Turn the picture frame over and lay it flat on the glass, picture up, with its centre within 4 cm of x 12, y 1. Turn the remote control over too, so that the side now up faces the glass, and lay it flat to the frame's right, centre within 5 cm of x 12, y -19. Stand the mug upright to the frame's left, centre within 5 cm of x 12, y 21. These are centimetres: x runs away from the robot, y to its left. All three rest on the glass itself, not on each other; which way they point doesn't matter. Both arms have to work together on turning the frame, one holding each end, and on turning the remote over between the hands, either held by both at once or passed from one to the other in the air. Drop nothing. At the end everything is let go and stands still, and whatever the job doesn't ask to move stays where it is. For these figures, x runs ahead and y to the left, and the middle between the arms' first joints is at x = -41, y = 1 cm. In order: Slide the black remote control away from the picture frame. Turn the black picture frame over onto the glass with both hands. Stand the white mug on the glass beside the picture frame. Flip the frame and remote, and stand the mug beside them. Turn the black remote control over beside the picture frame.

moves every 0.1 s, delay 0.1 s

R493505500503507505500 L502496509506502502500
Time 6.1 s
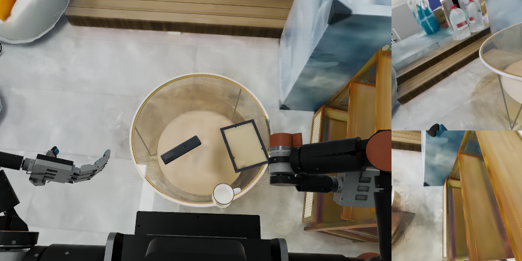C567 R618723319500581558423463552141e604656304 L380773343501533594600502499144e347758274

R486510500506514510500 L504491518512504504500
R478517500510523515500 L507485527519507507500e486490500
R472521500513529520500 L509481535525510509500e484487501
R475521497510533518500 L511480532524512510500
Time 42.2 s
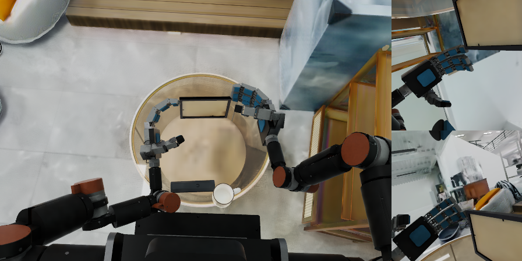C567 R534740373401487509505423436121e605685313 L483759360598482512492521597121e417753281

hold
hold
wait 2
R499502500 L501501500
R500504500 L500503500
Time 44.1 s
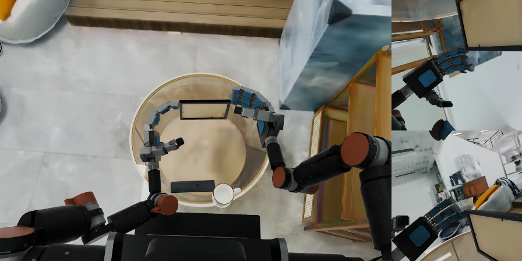C567 R534743372401487510505419441120e605684313 L483761358598483512492525596121e414761270

R499495492487500499500 L499493480491501498500
R499496493486501500500 L499495480490501498500
R499499494484501500500 L499496480489501498500e482509481
R499502496483501499500 L499497480488501498500e484507484
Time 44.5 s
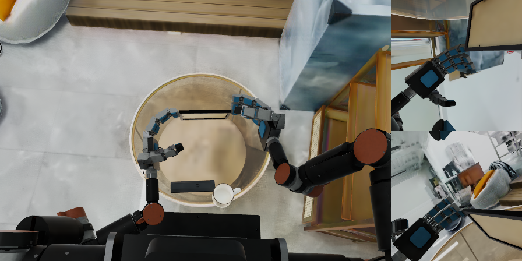C567 R534742369401491513503409459120e609674311 L483759350598485514493539592121e405767259

R499505499484501500500 L500500483488501498500
R498509499484501500500 L500502487487500498500
R498512501487500500500 L501503494485498499500
R497514504489499502500 L502503501484496499500
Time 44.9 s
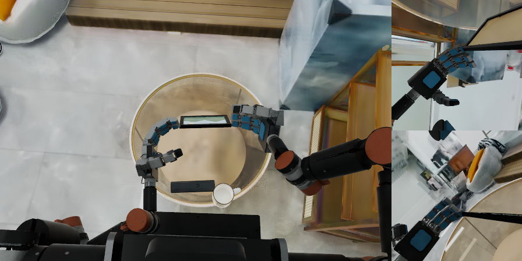C567 R534746368401495516502401484120e611667309 L482759344598487517493556582120e402769253

R498518504489499502500 L502504504484495499500e513496506
R497518504490499502500 L501505506484495499500e512495514
R496520501491499501500 L501505507484496500500
R495519498493499500500 L500507506485496501500
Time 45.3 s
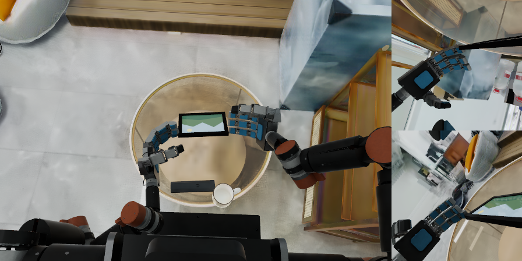C567 R533754369401495514505400500121e611669310 L483762346596494527487575564120e408768254

R492520491498500500500 L500510506486496501500
R491520487502500499500 L500512505486497502500e509492523
R490521483502499498500 L500514507485497503500e508490531
R490519484503500498500 L501512511486497504500
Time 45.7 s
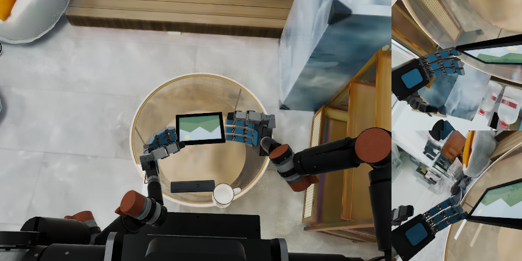C567 R530763366401496514504400502120e608675312 L482768348594505532480587544121e415765258

R492515487 L501510508489497502500
R494510491501500499500 L501506505493498501500e503491522
R498504496501500499510 L499503502497499501510e493495524
R501501498500500500511 L497498502500500500511
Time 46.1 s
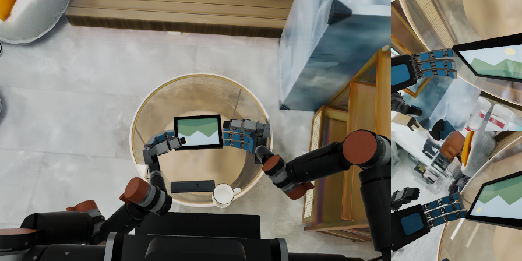C567 R527768361401498515502400499123e604679313 L482772351593514534475592530123e418761266

R504498500500500500515 L497497500500500500514
R505496500500500500511 L496495500500500500511e492497515
R505485501500500500506 L495484500500500500506e491493523
R505475501 L494472501
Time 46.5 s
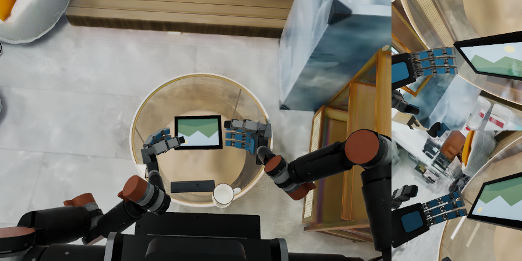C567 R528767361401498514502400499137e605678312 L481770351593514534475592530137e416760272

R504478501 L496475501
R504483501 L497481501e496490521
R502491501 L499490500e495492518
R500497501 L500496501
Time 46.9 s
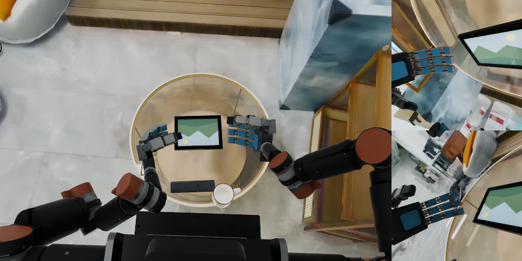C567 R530759361401498514502400499138e607671310 L479761351593514535475592530138e415756279

R500500500
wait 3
L504498506503506503493
L507495512506511506493
L510491520511519512485
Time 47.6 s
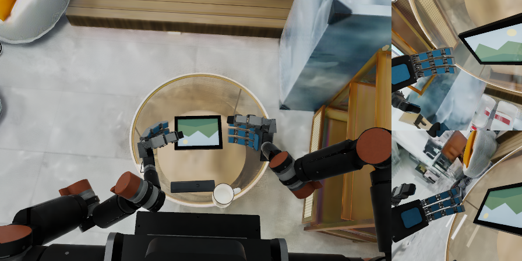C567 R530758361401498514502400499138e607671310 L481760353594516529474590535134e411755283

L515488527516527517488e456479544
L512491525518528519500e450472545
L509492521519528521500
L508501512519528520500
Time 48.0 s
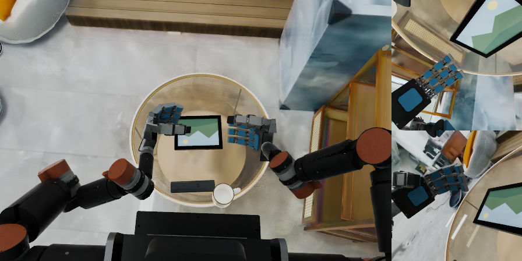C567 R530758361401498514502400499138e607671310 L488756362593537496474571566116e395748298

L506508505520528519500
L506517493520529518500
L505522485520530517500e467478510
L505524475520530516500e473481507
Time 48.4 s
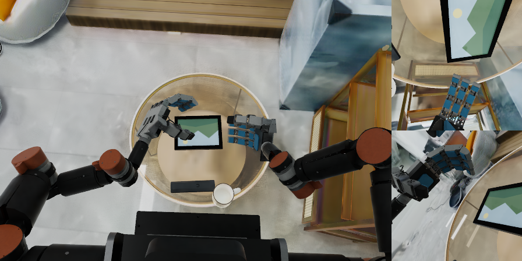C567 R530758361401498514502400499138e607671310 L492761361572564475496541591117e379739305

L504523468521530515500
L503518466522529516500
L501514467523528517500
L498510471524526517500
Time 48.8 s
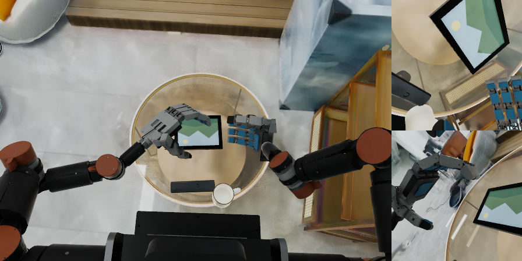C567 R530758361401498514502400499138e607671310 L493769346542587474534511593117e370733307

L496508476525524517500
L498506480527524517500
L498506483528523516500
L502505485529522514500e509536481
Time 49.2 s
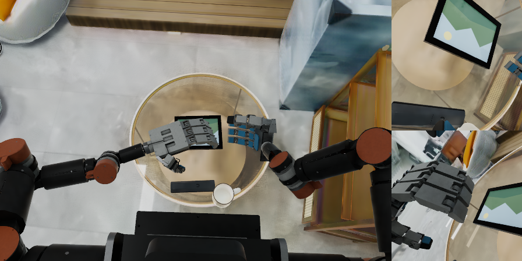C567 R530758361401498514502400499138e607671310 L492773336513599504567489574118e369731308

L506504486528522512500
L514503482526523509500
L520502479528525508500
L529501474528525506500e528494509
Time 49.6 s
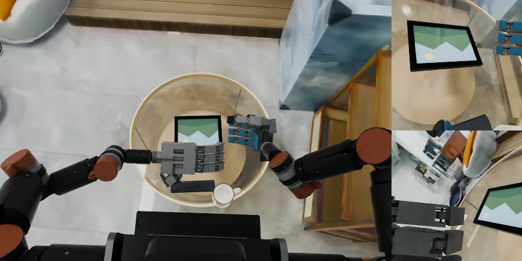C567 R530758361401498514502400499138e607671310 L495775329506589546590476535118e376740304

L536499471527526504500e534492510
L541498467526526501500
L545496463525525499500
L535496471517518499500
